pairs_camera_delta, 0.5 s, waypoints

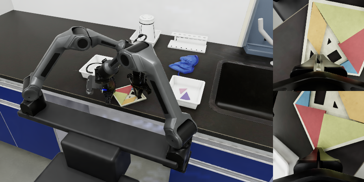R -120 -2 1144, 9 28 96, -6 96 -28, 0. L 8 15 1129, -1 79 62, -59 -50 63, 7. Camera 730, 0 -78 -62

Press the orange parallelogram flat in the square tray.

R: position x=+1 y=+3 z=+1 rotation rx=-0.8 ry=+0.3 rz=+0.0 | L: position x=+4 y=-8 z=-3 rotation rx=+0.0 ry=+0.0 rz=-0.2 grip=-1
